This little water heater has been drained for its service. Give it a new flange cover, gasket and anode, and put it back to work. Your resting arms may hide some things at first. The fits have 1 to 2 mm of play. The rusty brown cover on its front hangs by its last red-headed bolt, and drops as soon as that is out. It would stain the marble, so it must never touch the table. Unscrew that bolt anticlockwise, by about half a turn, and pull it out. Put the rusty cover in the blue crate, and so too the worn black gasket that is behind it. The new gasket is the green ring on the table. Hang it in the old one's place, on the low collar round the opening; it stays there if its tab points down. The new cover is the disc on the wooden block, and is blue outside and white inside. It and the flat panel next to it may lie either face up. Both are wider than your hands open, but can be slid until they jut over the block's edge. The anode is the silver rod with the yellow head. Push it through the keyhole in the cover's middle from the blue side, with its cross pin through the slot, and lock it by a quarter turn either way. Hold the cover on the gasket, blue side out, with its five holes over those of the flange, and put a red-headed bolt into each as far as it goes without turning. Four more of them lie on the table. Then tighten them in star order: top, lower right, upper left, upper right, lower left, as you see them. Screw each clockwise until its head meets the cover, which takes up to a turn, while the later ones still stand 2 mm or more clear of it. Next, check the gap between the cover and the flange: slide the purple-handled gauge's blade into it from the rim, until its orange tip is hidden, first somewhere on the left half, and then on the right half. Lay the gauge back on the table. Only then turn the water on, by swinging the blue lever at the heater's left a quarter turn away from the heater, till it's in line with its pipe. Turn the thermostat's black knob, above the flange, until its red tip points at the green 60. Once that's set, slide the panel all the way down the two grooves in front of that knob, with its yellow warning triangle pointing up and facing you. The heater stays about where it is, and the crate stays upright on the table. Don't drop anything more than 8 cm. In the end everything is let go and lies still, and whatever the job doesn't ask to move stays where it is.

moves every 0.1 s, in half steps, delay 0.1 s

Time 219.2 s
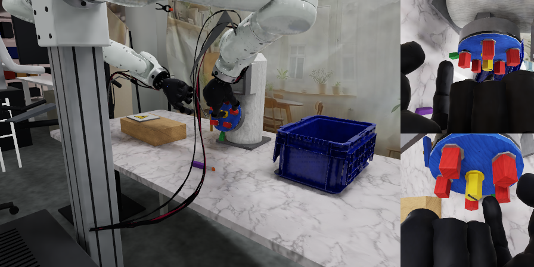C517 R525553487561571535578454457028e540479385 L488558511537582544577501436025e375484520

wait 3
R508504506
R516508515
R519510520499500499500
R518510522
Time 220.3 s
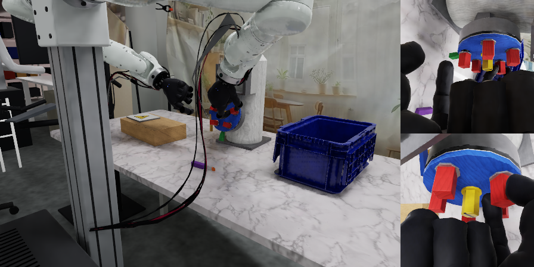C517 R529555491562570534577453457015e539480388 L488558511537582544577501436025e375484520

R499502501500500500489
R500502503519510520490
R501502504537520542490
R504504502543526552490
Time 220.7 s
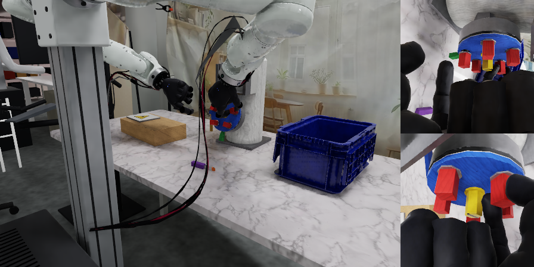C517 R529555492556573538579465450015e539482385 L488558511537582544577501436025e375484520

R504502502543526552490
R504502502545526551490
R503504500543526552490
R504504499543526552490
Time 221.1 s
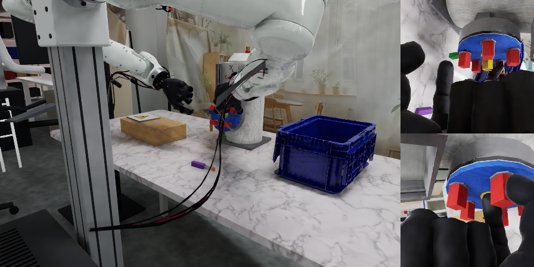C517 R529555492535576554573514433015e537492373 L488558511537582544577501436025e375484520

R504504499543526552490
R504504499543526552490
R503506500542526551490
R503506500542526551490
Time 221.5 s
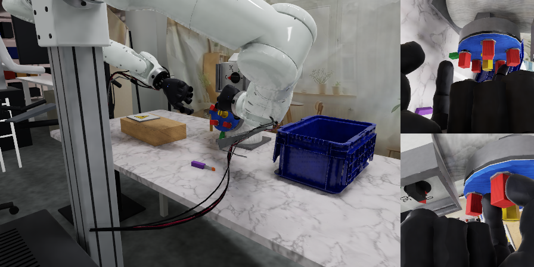C517 R529555492519566573546559434015e531503370 L488558511537582544577501436025e375484520

R503506500542526551490
R503506500524516529490
R504506499505506509490
R504502499
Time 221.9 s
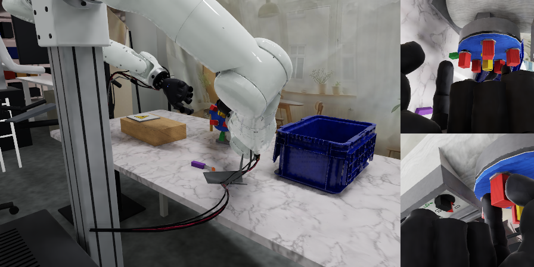C517 R529555492513553584520582446015e523514372 L488558511537582544577501436025e375484520

R504502499
R504502499
R504502499
R504502499
R504502499
R504502499500502500521
R504502499500502500521
R504502499500502500514
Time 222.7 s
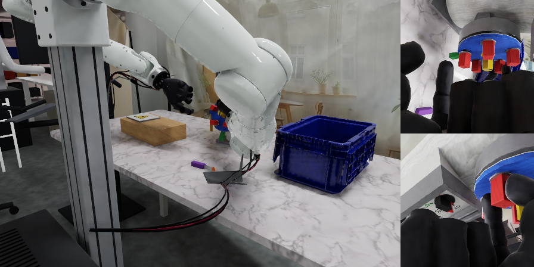C517 R529555492514553584519582445021e523514372 L488558511537582544577501436025e375484520

hold
hold
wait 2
R485492487
R471484472
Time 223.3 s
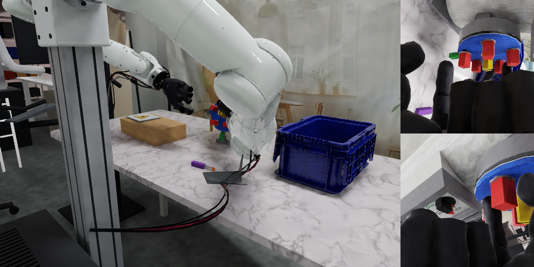C517 R530555492514553584519582445028e524513371 L488558511537582544577501436025e375484520

R473488474473484471500
R479494484447468440500
R502480496440464424500
R497480506442462426500
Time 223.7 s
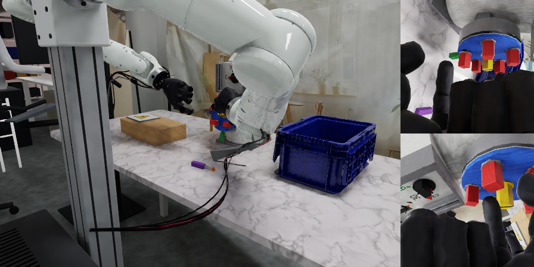C517 R526555487521568570547556432028e531502365 L488558511537582544577501436025e375484520

R498482507440462424500
R501480510442464426500
R500480511442464426500
R497484511440462424500
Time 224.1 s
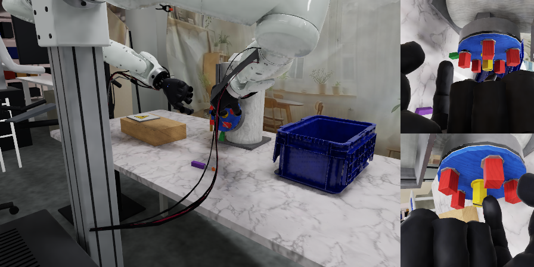C517 R527555487546577544578489438028e538488371 L488558511537582544577501436025e375484520

R497486508466476455500
R497488508492492488500
R504502496
hold
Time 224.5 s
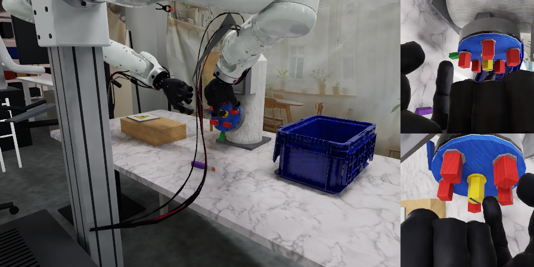C517 R526553488560572536578458454028e540481383 L488558511537582544577501436025e375484520

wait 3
R510504507500500497500
R516508515497498494500
R519510520496498496500
R519510520496498496500
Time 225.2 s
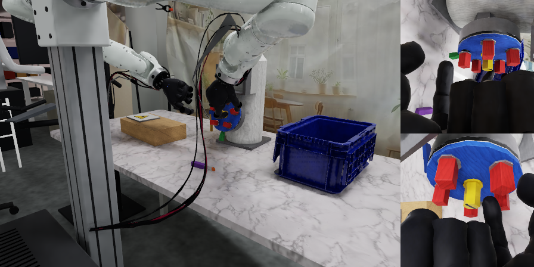C517 R528554490561571535578456455028e539481385 L488558511537582544577501436025e375484520

R514506512499500496470
R504502504500500500470
R500500503500500500490
R500500503500500500490
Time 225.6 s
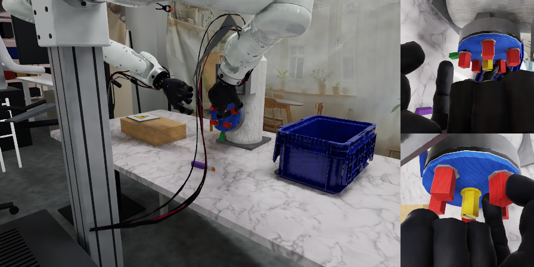C517 R530555491562571535577454456015e539481387 L488558511537582544577501436025e375484520

R500500503500500500490
R501500504519510520490
R503500506537520542490
R504502504545524551490
R506502503545526551490
R506502503544526550490
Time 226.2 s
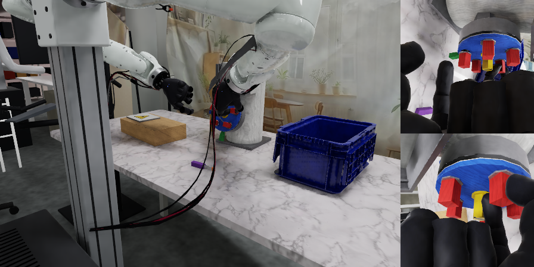C517 R529555492545577546579490439015e538488378 L488558511537582544577501436025e375484520

R506502503544526550490
R507502502544526550490
R507502502542528551490
R508502500542528551490
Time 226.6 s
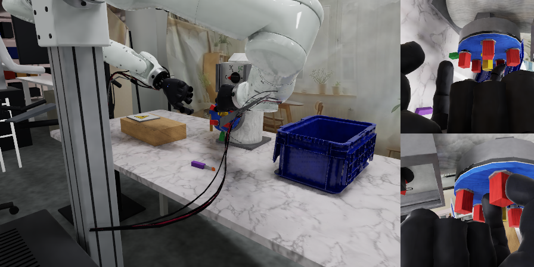C517 R529555492526573563562537431014e534497370 L489558511537582544577501436025e375484520

R500500500500500500490
R500500500500500500491
R501494501508506509491
R501498499508504509491
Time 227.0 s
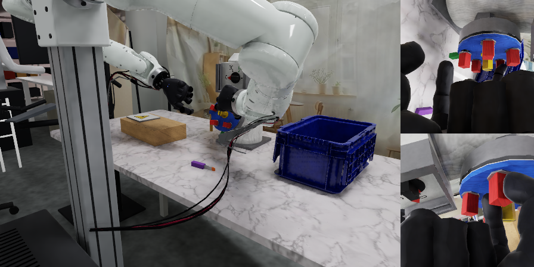C517 R529555492521570568553551432013e532501370 L489558511537582544577501436025e375484520

hold
hold
hold
hold
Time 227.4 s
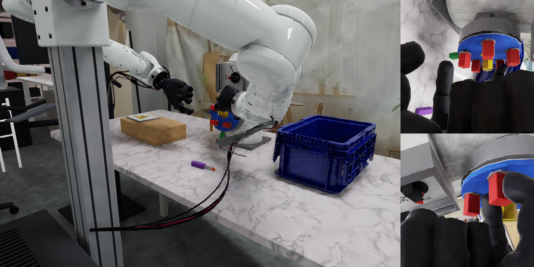C517 R529555492520569569551553432013e532502369 L489558511537582544577501436025e375484520

R500496500501500499522
R500496500501500499522
R500496500500500500515
hold
hold
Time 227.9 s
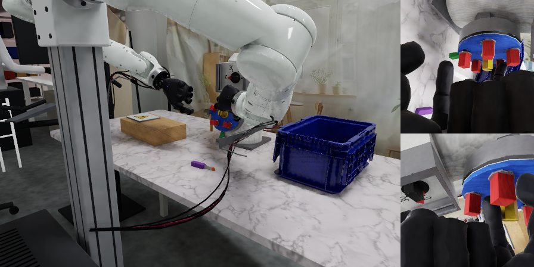C517 R529555492520569570551553432027e532502369 L489558511537582544577501436025e375484520

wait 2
R488492481
R474482461499500499500
R499476446486492488500 L530510464500488473500
R529474443474484478500 L559520428498478448500
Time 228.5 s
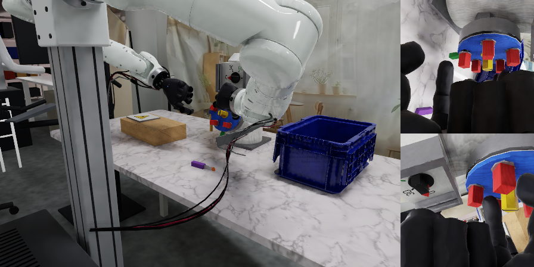C517 R527553487521570568552551431027e533498364 L490557512539580546578498438026e376486519

R569462442467482468500 L560538392489478442500
R578460440464480465500 L562542393489476444500
R588458439462478462500 L549540435493484463500
R588458439462478462500 L539536472494492481500
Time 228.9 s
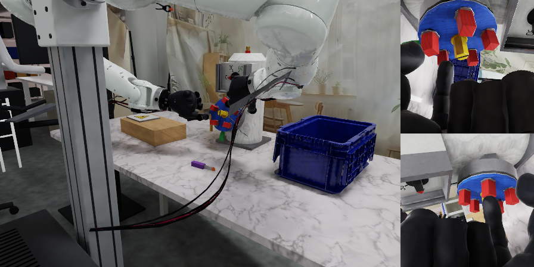C517 R539547474529580552570519432027e536486357 L503561496560561552579464451026e381500515

R558470468480490478500 L521518505499494493500
R523486492496498493500 L507506502e502514490
hold
hold
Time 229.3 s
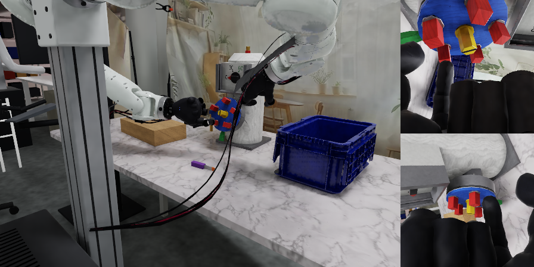C517 R548543468536582545576501436027e537480356 L507565494562558553579459454026e386507512

hold
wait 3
L509504513510506510500
L519508523516510520500
L529502531522512523500
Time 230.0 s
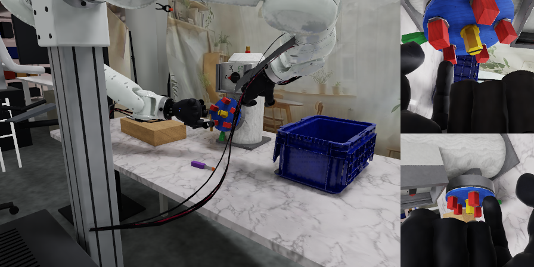C517 R548543468536582545577501436027e537480356 L508566495560560554580465451026e387506512

L530502527522512523500
L521500516514508512473
L511494506504502502473
L501498499500500500488
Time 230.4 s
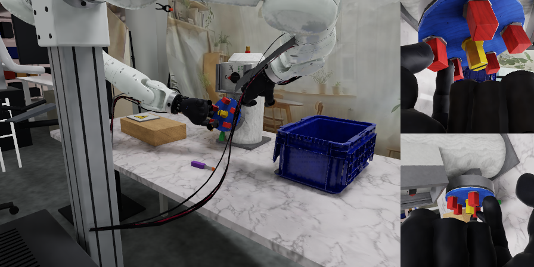C517 R548543468536582545577501436027e537480356 L512567500556561557580481442016e392501515

L501498499500500500489
L501498499500500500489
L503500500516510520490
L503500503535520541490
L503496503542524548490
L503496503542524548490
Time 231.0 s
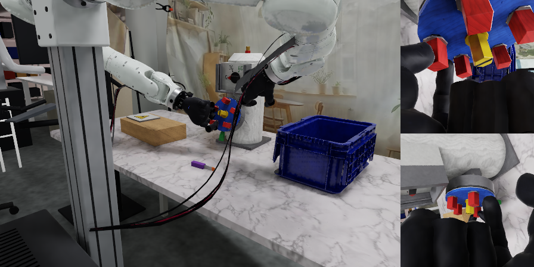C517 R548543468536582545577501436027e537480356 L512568500549562562575505434015e396496517

L503496503544524550490
L504496502544524550490
L504496502544526550490
L504496502544526550490e596454474
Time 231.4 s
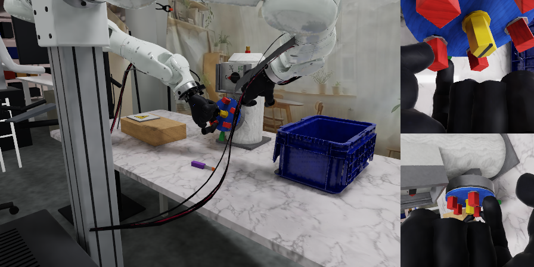C517 R548543468536582545577501436027e537480356 L512567500539557572553550432015e410486517

L506498500526516528519e559476481
L506498500508504506519
L503500500500500500513
hold
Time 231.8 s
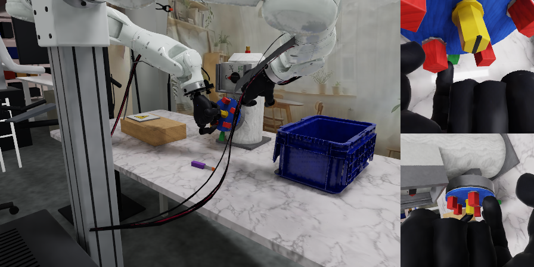C517 R548543468536582545577501436027e537480356 L512567500536552577538568437025e420481515

hold
hold
hold
L486492483
L473486468
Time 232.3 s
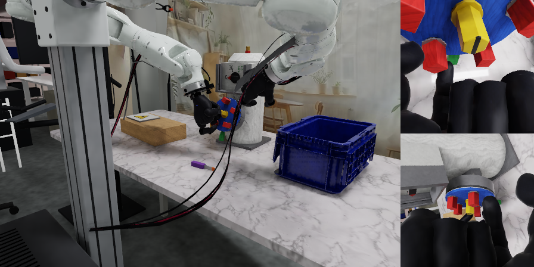C517 R548543468536582545577501436027e537480356 L512567500536552577538568437026e419482515

L477488472478488474500
L486494485457476448500
L483506502447468440500
L484508501445468442500
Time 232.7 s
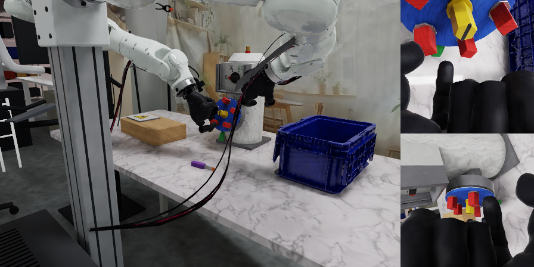C517 R548543468536582545577501436027e537480356 L510564495543557571558543431026e406488518

L489510502445470442500
L488514505445470442500
L487516507447468443500
L488518505447468443500
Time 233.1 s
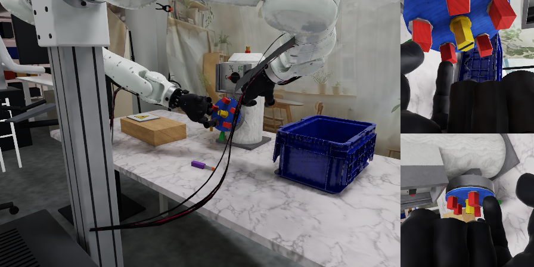C517 R548543468536582545577501436027e537480356 L510563495557559557578484439026e390501515

L491518503447468443500
L494518500447470443500
L494516497469482466500
L496516498490494493500e494528473
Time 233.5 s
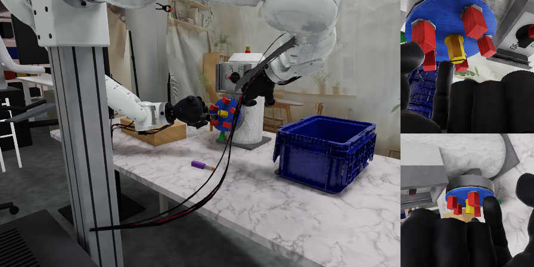C517 R548543468536582545577501436027e537480356 L509564496569553549571437470026e387515506

Le490510490
hold
hold
hold
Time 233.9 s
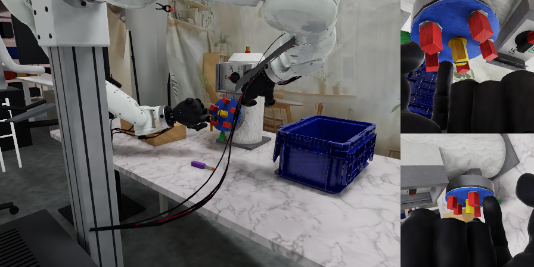C517 R548543468536582545577501436027e537480356 L509565496569553549570435472026e387518503

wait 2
L505506509503502503500
L514508517505502506500
L519508523507502507500
L522506521505504506500
L515502513503502503472e507504496
